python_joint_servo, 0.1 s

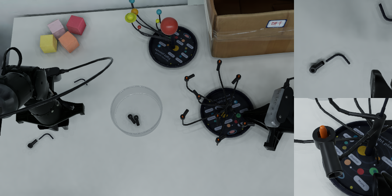R joints -6 130 -48 -83 -58 14, 355 -159 16, 31 79 -52, 93 -36 0, 0. L joints -4 108 -61 0 46 -13, 326 272 59, 0 1 -100, 13 -99 -1, 15. Camera 20 -23 884, 40 11 -91, 2 -99 -11
right.servo_j([-0.110, 2.268, -0.838, -1.457, -1.005, 0.237])
right.gripper.move(0.000)
left.servo_j([-0.069, 1.877, -1.059, 0.007, 0.809, -0.228])
left.gripper.move(0.015)

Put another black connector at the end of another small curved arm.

right.servo_j([-0.110, 2.263, -0.834, -1.470, -0.976, 0.250])
left.servo_j([-0.145, 1.909, -1.134, -0.005, 0.859, 0.211])
left.gripper.move(0.014)
